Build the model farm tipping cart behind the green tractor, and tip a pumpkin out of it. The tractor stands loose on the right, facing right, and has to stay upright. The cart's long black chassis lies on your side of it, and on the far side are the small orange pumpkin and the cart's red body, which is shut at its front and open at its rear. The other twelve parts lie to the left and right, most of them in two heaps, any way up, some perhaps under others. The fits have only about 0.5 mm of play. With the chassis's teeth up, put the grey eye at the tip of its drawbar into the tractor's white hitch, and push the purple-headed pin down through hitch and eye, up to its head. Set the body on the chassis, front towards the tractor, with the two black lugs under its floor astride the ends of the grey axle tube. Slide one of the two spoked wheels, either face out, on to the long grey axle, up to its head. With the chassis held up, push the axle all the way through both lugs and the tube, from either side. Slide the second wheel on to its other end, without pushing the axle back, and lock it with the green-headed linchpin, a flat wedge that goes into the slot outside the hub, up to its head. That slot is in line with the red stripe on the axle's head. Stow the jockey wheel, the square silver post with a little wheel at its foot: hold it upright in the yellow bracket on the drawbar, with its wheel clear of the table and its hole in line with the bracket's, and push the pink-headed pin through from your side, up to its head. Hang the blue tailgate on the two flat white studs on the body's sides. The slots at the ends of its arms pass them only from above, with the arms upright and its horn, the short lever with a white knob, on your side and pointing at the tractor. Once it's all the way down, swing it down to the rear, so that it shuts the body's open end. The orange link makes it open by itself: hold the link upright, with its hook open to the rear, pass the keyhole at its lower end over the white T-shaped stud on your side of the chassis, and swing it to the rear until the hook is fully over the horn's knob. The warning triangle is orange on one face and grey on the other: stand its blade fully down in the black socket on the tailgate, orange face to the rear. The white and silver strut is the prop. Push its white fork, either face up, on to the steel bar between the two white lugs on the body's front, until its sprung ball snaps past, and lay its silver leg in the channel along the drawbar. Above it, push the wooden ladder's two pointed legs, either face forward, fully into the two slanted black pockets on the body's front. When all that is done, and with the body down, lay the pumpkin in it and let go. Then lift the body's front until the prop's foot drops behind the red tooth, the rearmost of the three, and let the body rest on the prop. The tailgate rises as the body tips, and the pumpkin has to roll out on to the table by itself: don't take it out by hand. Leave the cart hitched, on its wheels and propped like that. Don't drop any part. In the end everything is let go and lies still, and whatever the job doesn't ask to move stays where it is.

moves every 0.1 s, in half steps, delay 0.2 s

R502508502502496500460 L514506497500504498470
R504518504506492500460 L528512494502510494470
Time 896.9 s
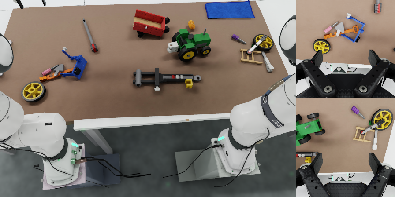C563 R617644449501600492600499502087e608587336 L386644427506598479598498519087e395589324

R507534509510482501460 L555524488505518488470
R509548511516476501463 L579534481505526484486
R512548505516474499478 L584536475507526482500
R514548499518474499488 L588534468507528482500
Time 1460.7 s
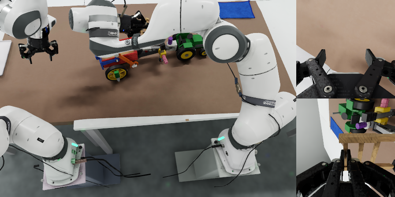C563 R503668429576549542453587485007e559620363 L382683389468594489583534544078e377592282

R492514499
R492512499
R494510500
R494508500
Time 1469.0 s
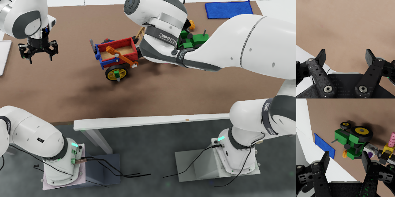C563 R540662409554576536425563479064e588588303 L382683389468594489583534544078e377592282

R589518524496500524500
R572526537494500526500
R557532548496500526500
R547534553496500526500e533490524
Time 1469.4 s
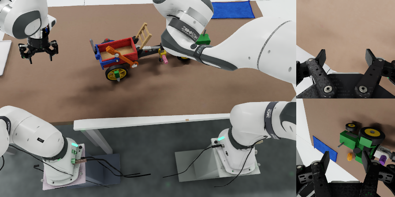C563 R556664416547581535419555479064e595588297 L382683389468594489583534544078e377592282

R532538562494500526500e531486546
R518544569492498526500
R507550581490498523500
R498542560493498518500
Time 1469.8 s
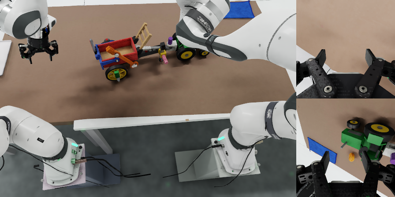C563 R563667424539586534414547480064e597587300 L382683389468594489583534544078e377592282

R494538566493498516500
R493534576493498518500e512492587
R496532590495500520500e512496597
R497526574495500516500
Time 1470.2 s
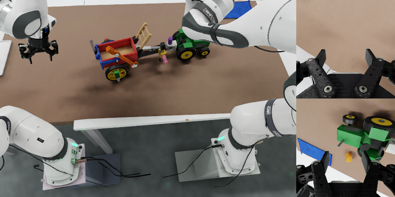C563 R564674433531590531411539478064e599586309 L382683389468594489583534544078e377592282

R495532578493500516500
R491534582493498516500
R490536590495498520500
R491528572495500516500
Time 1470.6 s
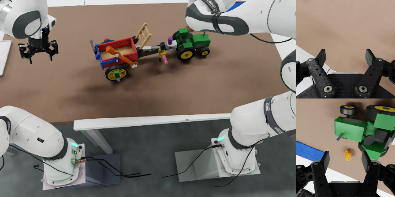C563 R566679445524593528408531478064e600586321 L382683389468594489583534544078e377592282

R493532574493500520500
R493534580493500522500
R492536590492500524500
R495526574493502520500
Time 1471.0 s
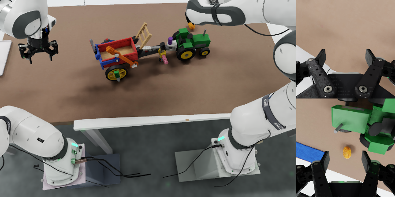C563 R566683453520594527406526477064e600587331 L382683389468594489583534544078e377592282

R495530578493502520500
R491532584492500524500
R492536594492500528500e565542612
R495526582492500524500e564536596
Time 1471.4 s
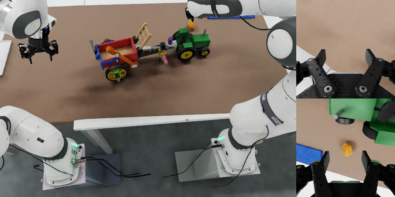C563 R567689464514596524404519477064e602590343 L382683389468594489583534544078e377592282

R500532590494500524500
R496538592493500522500
R491540580493500520500
R489546569493500516500e558560590
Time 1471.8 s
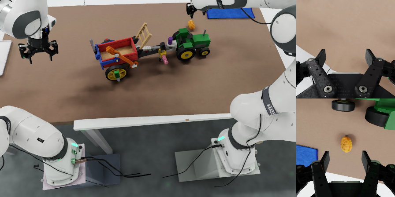C563 R568693475504598521403509478064e609594355 L382683389468594489583534544078e377592282

R492548556493500514500e557560578
R493542542495500512500
R494538530495502510500
R495532518498504506500
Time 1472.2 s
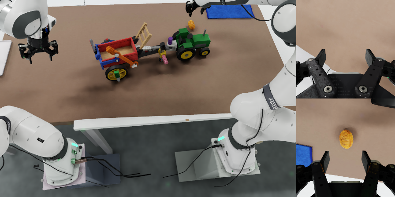C563 R568700483498598519403503476064e615601365 L382683389468594489583534544078e377592282

R493526512e536532530
R491516507e538528525
R490514505500504504500
R496516504498504506500
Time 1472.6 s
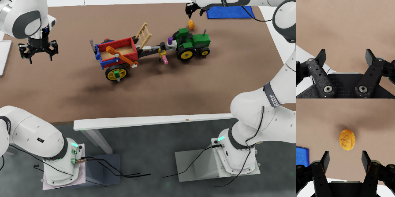C563 R568704485498598519403503476064e619605369 L382683389468594489583534544078e377592282

R500520504498504504500
R498520504e533528520
R494520504e537530522
R494514502498504506500
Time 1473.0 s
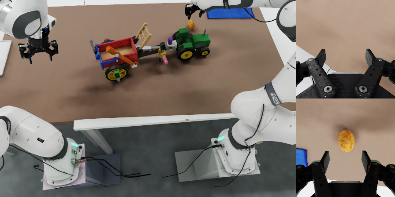C563 R568707485498598519403502476064e622607371 L382683389468594489583534544078e377592282

R496512502496504506500
R498508504496504506500
R498504502
R496500502
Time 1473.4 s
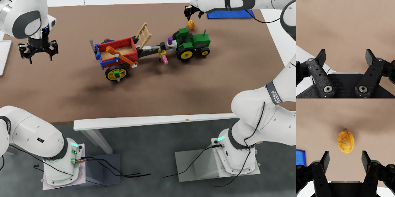C563 R568708485497598519403501476064e625609372 L382683389468594489583534544078e377592282

R496500500
hold
hold
R500504502
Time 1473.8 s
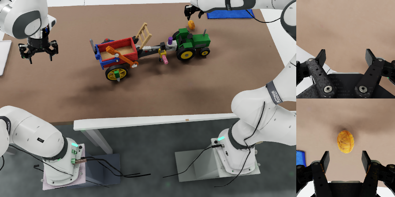C563 R567708485496598518403500477064e626610373 L382683389468594489583534544078e377592282

hold
hold
hold
hold
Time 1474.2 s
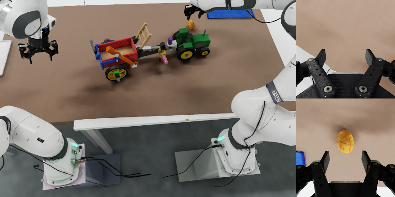C563 R567709486495598517402499478064e626611374 L382683389468594489583534544078e377592282

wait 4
R502504498502504498500
R502510500502506498500
R500526500500512498500
R498540500500516498500e501518516
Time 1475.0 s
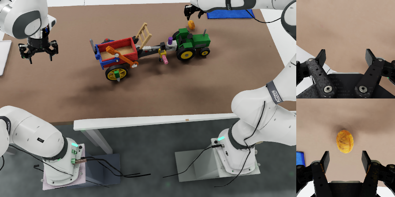C563 R567709486495598517402499479064e626611374 L382683389468594489583534544078e377592282

R498556502500514498500e503524522
R494562500500510500500
R492554499
R492546501
